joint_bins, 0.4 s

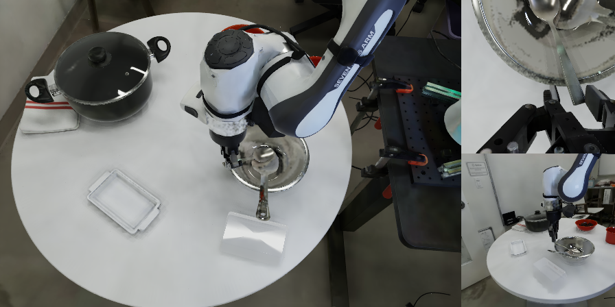R joints -7 36 16 -119 -22 154 6, 566 111 106, 0 1 -100, -34 94 1, 36. Camera 539 467 814, 3 -46 -89, -100 -7 1

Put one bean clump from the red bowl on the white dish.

118 109 137 122 137 115 120 114
